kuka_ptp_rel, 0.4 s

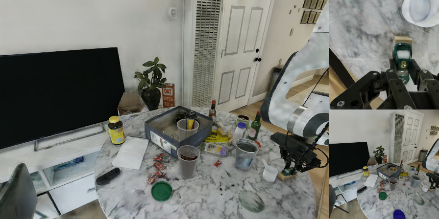R joints -15 22 8 -157 99 183 9, 254 -114 45, -1 0 -100, 90 -44 0, 26. Camera 259 603 592, 66 -61 -45, -69 -72 -3

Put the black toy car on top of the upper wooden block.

PTP_REL {A1 -0.79, A2 -0.83, A3 0.49, A4 -0.69, A5 -1.38, A6 -0.28, A7 1.23}
GRIP(51.6)
